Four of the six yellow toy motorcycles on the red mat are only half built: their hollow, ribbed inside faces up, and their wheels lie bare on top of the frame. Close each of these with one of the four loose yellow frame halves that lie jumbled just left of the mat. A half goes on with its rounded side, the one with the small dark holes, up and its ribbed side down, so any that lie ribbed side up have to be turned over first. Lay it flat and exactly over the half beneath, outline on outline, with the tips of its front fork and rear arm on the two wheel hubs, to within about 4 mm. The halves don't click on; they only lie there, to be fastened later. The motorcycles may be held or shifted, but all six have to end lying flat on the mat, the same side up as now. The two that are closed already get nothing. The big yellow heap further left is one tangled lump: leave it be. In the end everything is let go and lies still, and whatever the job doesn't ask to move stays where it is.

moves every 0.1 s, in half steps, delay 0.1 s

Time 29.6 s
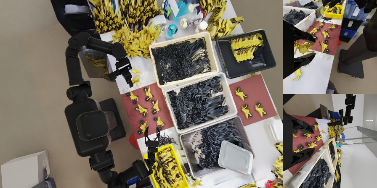C585 R516836222499523597600508499061e446843122 L477847295518583447448554566045e394779352

R465526551523472500500 L521486463472476512490
R466522553525474499500 L521486463472476512490
R466512555529476498500 L520486461472478512490
R467504556530476500500 L520484461471480513490
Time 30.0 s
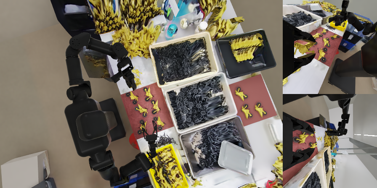C585 R508839233480505598598504520061e447848130 L482843287522572434433561543045e394780352

R473490561525482499500 L519486464473480514490
R478480563523488498500 L518488466473482514490
R484482544515492499500 L510494475482490509490
R495496517504496501500 L513494476483488511490
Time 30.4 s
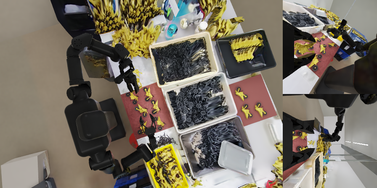C585 R503837244470489595595500530061e449853139 L485840280525561425424561524045e396780352

L520486467474484516490
L520486461470486517490
L521488463471486519490
L521488465471486519490
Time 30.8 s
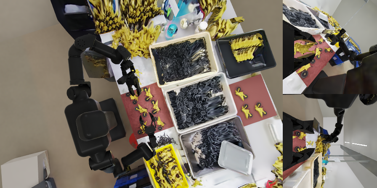C585 R504836244470489595595500531061e449854141 L490836273528547416416554502045e401780352

L521488463471486519490
L521488463471488521490
L521488463471490521490
L521486463471492519490
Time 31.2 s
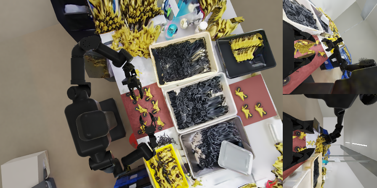C585 R504837244470489595595500531061e449854141 L495832266530532410409539484045e407781351

L518486462469492520490
L519486459469492520490
L517486460469494522490
L517486460469498522490
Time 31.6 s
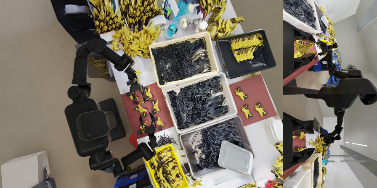C585 R504837244470489595595500531061e449854141 L499828258532516407406520471045e415783350

L514488463473498518490
L508494474483500512490
L505494479489500506490
L505492479491500505490
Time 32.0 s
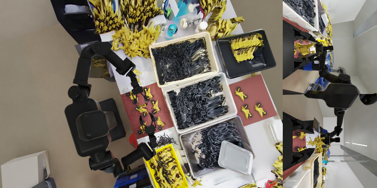C585 R504837244470489595595500531061e449854141 L502826252532505405405507469045e421785348

L506494481493500505490
L504494482494500502490
L505494485494500502490
L503496486495500504490
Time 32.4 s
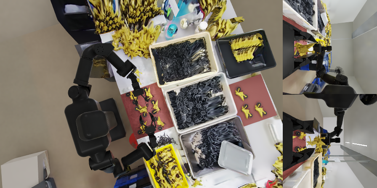C585 R504837244470489595595500531061e449854141 L503826249532502405405503468045e423786347

L504496488
L504494488496500501490
L502496489494500502490
L502498493
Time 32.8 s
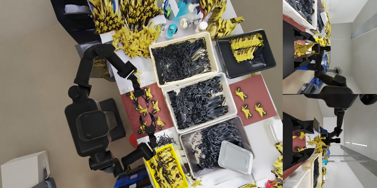C585 R504837244470489595595500531061e449854141 L503825247532500405405500468045e425786347

hold
hold
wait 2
R494498513
R488496521
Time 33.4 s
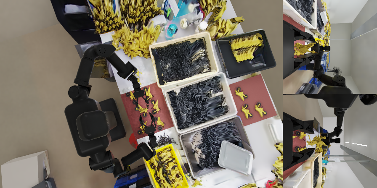C585 R504837245470490595595500530061e449854141 L504825246532499405405500468045e425787347

R487492522501500502500
R492494513
R495496510
R496496512
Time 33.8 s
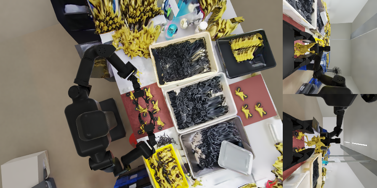C585 R502836248470489595595501530061e449855142 L504825246532499405405500468045e425787347

R494496513
R494496513
R496496508
R498496507
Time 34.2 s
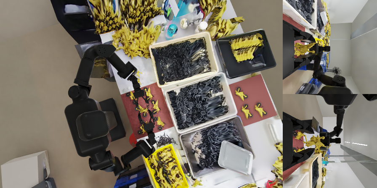C585 R501836250470489595595501530061e449855143 L504825246532499405405500468045e425787347

R497498510
R496498508
R497498503
R498498501499500498477
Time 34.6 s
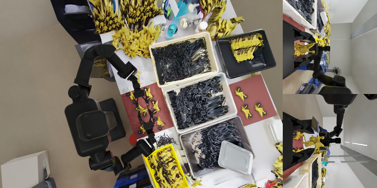C585 R501836251470489595595501530061e449855144 L504825246532499405405500468045e425787347

R498498501500500500477
R500498500500500500483
R498498501500500500488
R498498501500500500488
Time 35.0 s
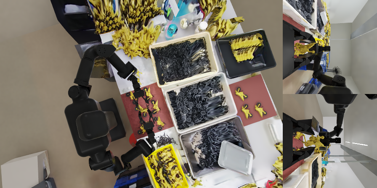C585 R501836252470490595595501530050e449855144 L504825246532499405405500468045e425787347

R498498501500500500488
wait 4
L500500500501500502514
L500500500501500502511
L498500501502500499509
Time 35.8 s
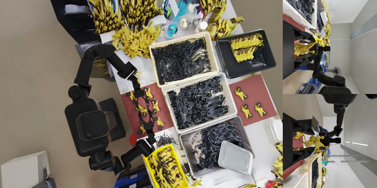C585 R501835252470489595595500530050e449855144 L504824246532500405405499468053e425787347

hold
hold
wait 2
L496500508
L495498517
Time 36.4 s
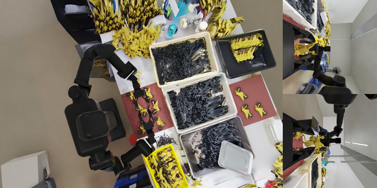C585 R501835252470489595595500530050e449855143 L503824247532500405405500468055e424787347

R509504478 L489498536
R518508455 L485498552
R526514454487502492490 L484506563510500511500
R524516466474502486490 L486514569523500522500
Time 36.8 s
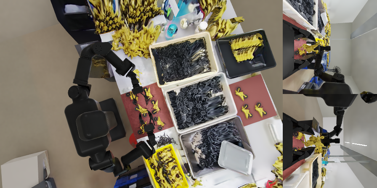C585 R503837245470493595595501530050e450853140 L500826257531504405405497469055e417785349

R514504480481502488490 L492502543515500514500
R515504484483502487490 L494508543515498514500
R520514480473500484490 L487528553523500522500
R517504483480500486490 L494512543517498513500
